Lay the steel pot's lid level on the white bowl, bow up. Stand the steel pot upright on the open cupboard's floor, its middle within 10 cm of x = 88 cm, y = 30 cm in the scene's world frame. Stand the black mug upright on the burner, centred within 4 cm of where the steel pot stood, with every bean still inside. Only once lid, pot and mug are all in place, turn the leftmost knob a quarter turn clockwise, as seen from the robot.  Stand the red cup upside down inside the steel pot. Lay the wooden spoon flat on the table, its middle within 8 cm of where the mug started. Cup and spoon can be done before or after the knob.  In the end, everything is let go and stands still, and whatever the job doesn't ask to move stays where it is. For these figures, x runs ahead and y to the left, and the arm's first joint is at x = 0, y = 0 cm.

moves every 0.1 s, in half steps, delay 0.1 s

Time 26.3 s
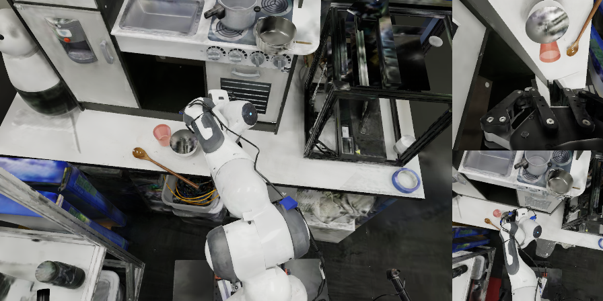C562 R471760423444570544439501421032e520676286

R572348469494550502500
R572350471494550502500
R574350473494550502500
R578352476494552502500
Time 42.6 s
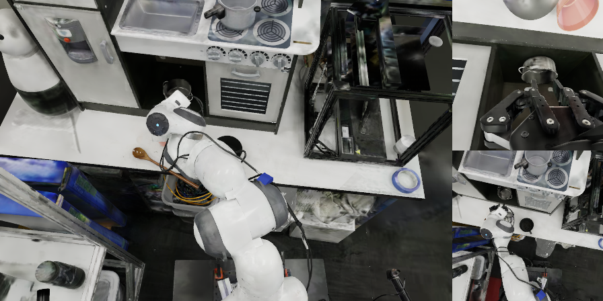C562 R463771435505572569400500507032e513683300

R671540376496522500500
R667542384496520500500
R664542390498518500500
R662540393498516502500
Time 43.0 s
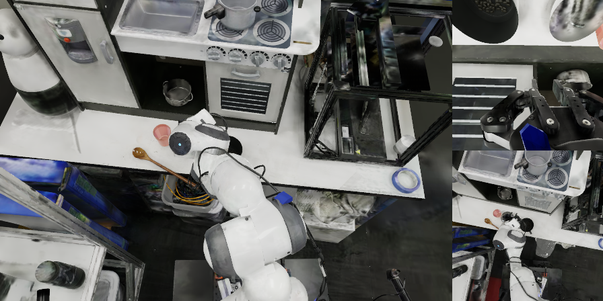C562 R485777424512573567401501517032e519677289

R660538395498516502500
R658538399498518502500
R633548409500516502500
R610560422500512502500
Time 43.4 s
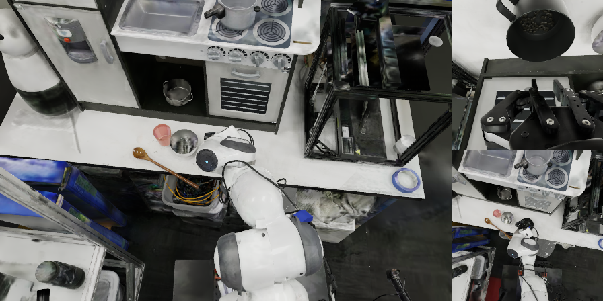C562 R509783412518573566403501526032e524675283

R566564445500508502500
R535562464
R509542483
R499528492
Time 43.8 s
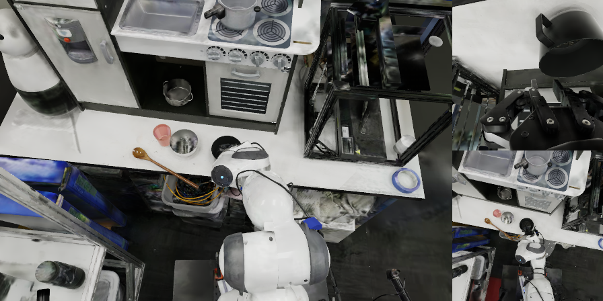C562 R518792405520573566404500529032e526674281

R498514498
R498506500
R498502500
R498502500
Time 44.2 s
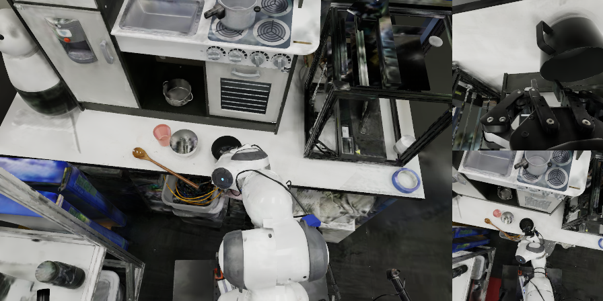C562 R517793405520573565404500529032e526675283

R498502500
hold
hold
hold
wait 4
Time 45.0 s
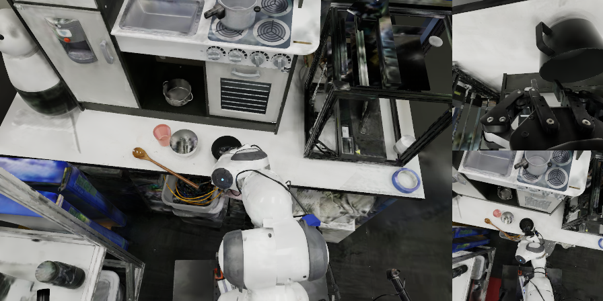C562 R517794405520573565404500529032e526675283

hold
hold
R502516506
R503532510
R507550517
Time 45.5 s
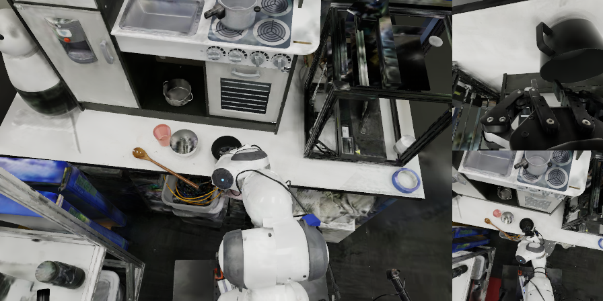C562 R518795405520573566404500529032e526675284

R508564523
R505560520
R503552518
R499530514
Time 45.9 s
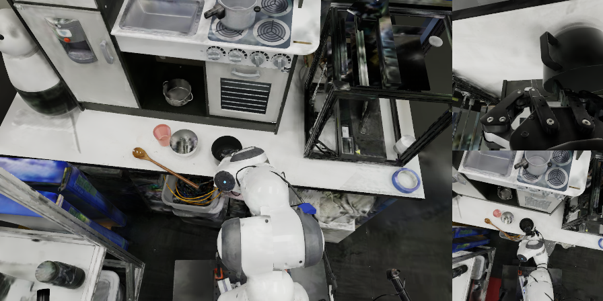C562 R519803406520574565404500529032e525677291

R499512512
R499500510
R500496506
R502494504502500498468
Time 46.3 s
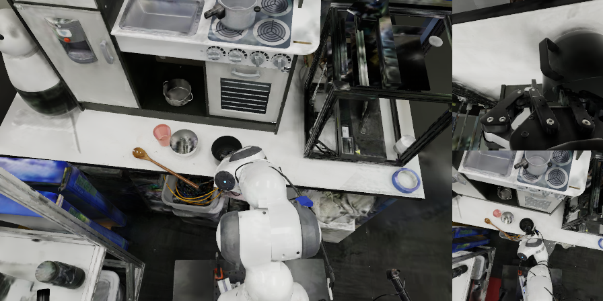C562 R518805407519574565404500529031e525678294

R502496502502500498468
R502496502502500498471
R502498500500500498481
R502498500500502498491
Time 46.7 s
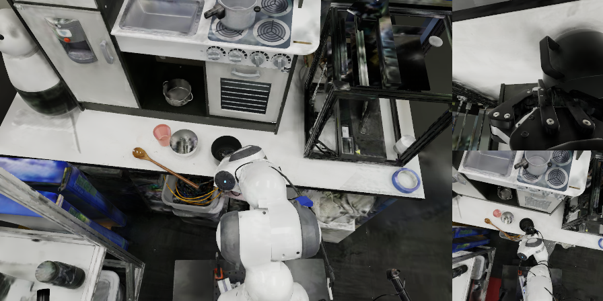C562 R518805408519573565404500528006e525678294

R502498500500500498494
R502498500500500498494
R502498500500500498494
R502480500
R502464500
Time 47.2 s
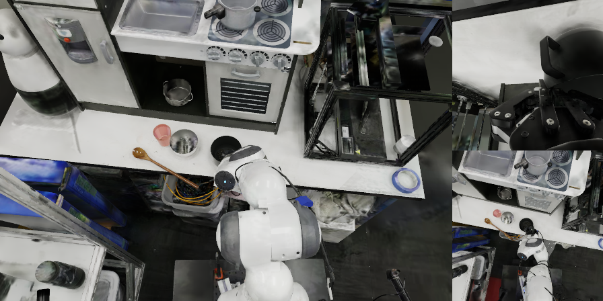C562 R518805408519573565404500528006e525678293

R502446500
R502434498
R503444492
R505462486
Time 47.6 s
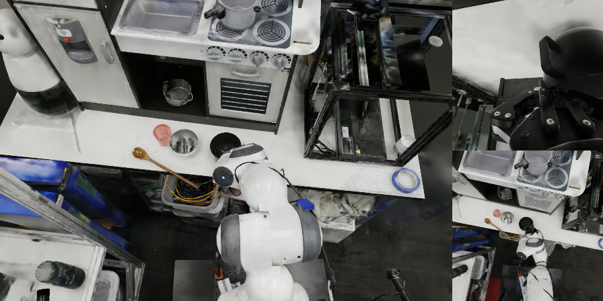C562 R518799410520573566404501528006e525677291

R507478482
R507488482
R505492484
R505492486
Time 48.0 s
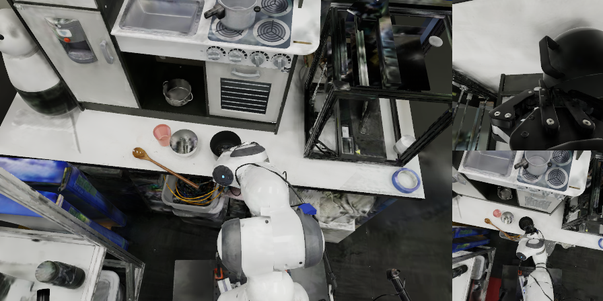C562 R518797409520573566404501528006e525676289

R503490488
R501492490
R496494494
R494498498
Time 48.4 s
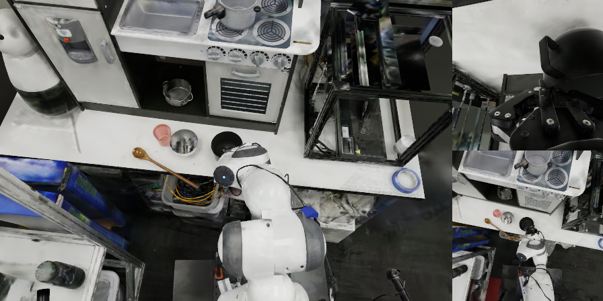C562 R519796408521573565404501529006e526676287

R494502500
R496504502
R498504502
R498504504
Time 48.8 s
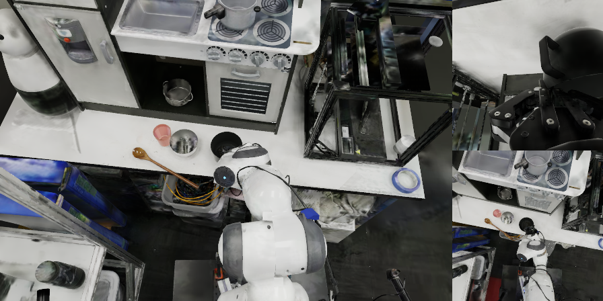C562 R519796407520573565404500528006e526676287

R498502504
R498502504
R498502504
R498502504
R500502504
R500502504
R500502504
R500502504
R500502504
R500502504
R500500504
R500500504
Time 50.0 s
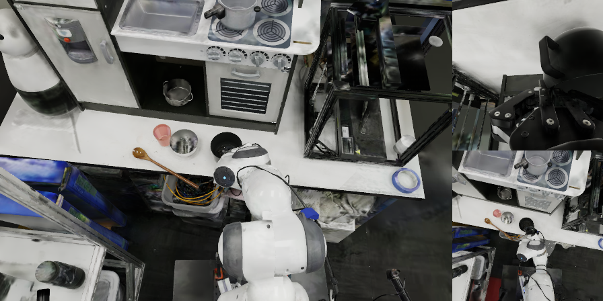C562 R519796407520573565404501528006e526676287

hold
hold
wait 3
R500482500
R500466500
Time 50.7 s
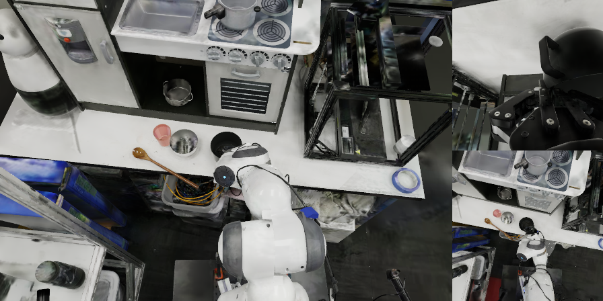C562 R519796408520573565404500529006e526676287

R500426498
R502392496
R509354491
R518334479
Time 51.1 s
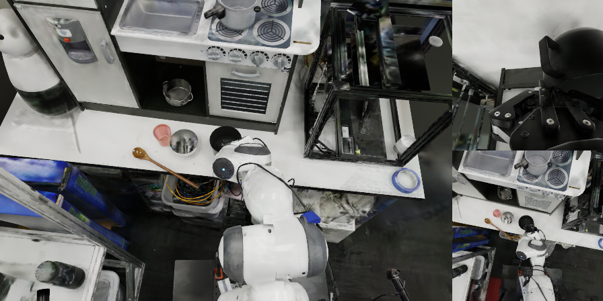C562 R518785412519574565404499529006e527674281

R526326468
R535328462
R541334459
R541340459496502496494
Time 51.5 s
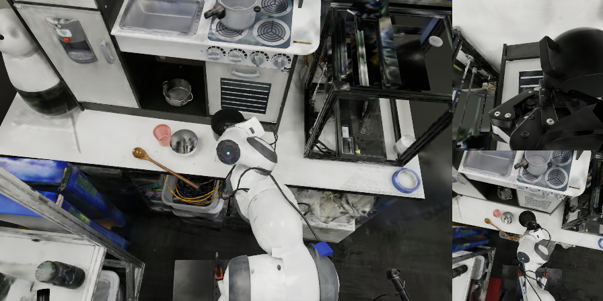C562 R521757413518572567404498529006e529672266

R541342463494500496494
R540340473494500498494
R540340479494500498494
R537340485494500498494
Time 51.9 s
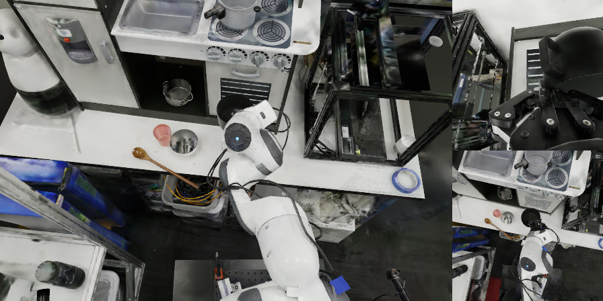C562 R528732411519572567404498529006e534673253

R537340487494500498494
R535340490494500498494
R535340492492500497494
R534340494492500497494
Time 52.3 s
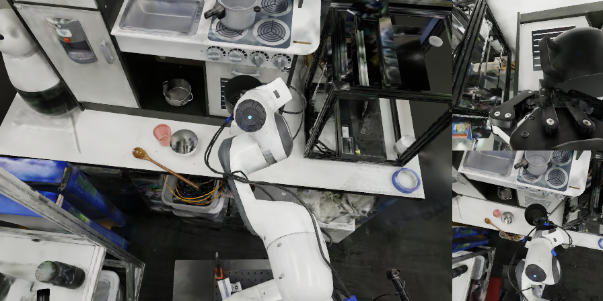C562 R534707410519571567404498529006e536674249

R532340496492500497494
R532338500492498497494
R535342515492500497494
R540344529492500497494
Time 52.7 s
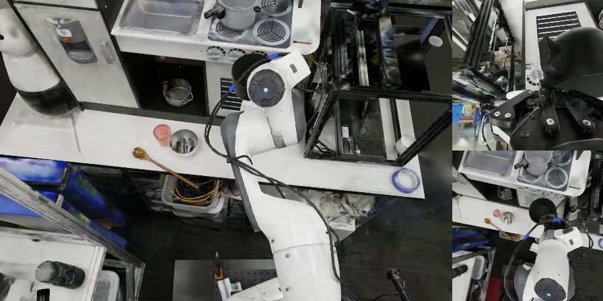C562 R539681408519571568404498529006e536673252

R547374572492500497494
R554400608492500497494
R556448646492500495494
R556486670492502493494
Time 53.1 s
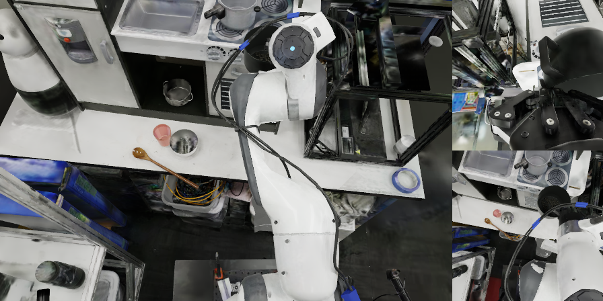C562 R548664418517572568404496528006e533673267

R552514674492502493494
R552526670492502493494
R545540628494502494494
R536552587494502494494
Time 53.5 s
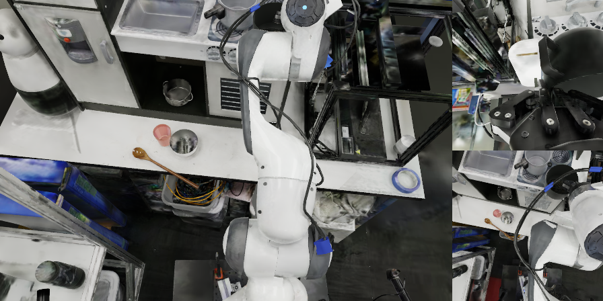C562 R554668442518572567404498528006e528677290

R521548544496502496494
R513534517
R512514501
R512508495
